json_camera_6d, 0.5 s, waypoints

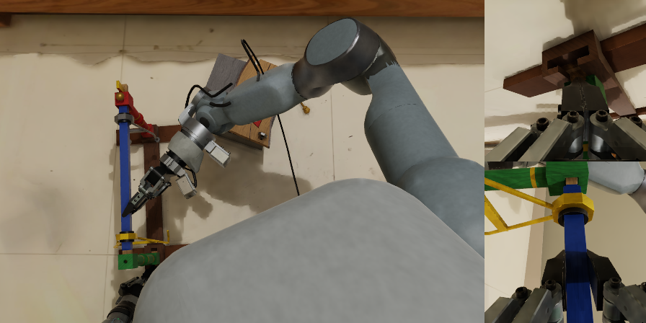R -243 110 900, -65 74 -16, 0 -21 -98, 18. L -238 282 1131, 21 -45 87, -91 -40 1, 0. Camera 1203, 0 -22 -98
{"right": {"position": [-0.243, 0.110, 0.900], "rotation": [0.758, 0.637, -0.137, 0.000, -0.209, -0.978], "gripper": 0.018}, "left": {"position": [-0.238, 0.282, 1.131], "rotation": [-0.348, 0.797, 0.494, -0.914, -0.405, 0.009], "gripper": 0.000}}

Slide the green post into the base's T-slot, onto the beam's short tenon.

{"right": {"position": [-0.243, 0.114, 0.901], "rotation": [0.760, 0.635, -0.136, -0.002, -0.208, -0.978], "gripper": 0.000}, "left": {"position": [-0.238, 0.272, 1.133], "rotation": [-0.347, 0.796, 0.495, -0.915, -0.404, 0.009], "gripper": 0.000}}
